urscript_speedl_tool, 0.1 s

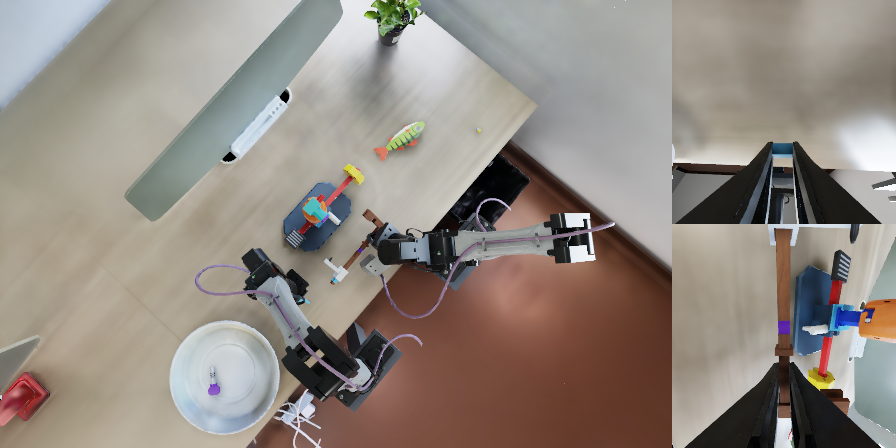R 95 1077 70, -55 80 22, -63 -58 51, 10. L -110 1135 -87, 21 95 -22, 66 3 75, 18. Camera 1176, 0 100 10, 100 0 0

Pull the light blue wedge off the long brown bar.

speedl(in_tool([0.004, 0.012, -0.013, -0.21, 0.00, -0.01]), a=5) # right
rq_move(255) # right
speedl(in_tool([0.004, -0.013, 0.028, -0.02, -0.08, 0.02]), a=5) # left
rq_move(255) # left
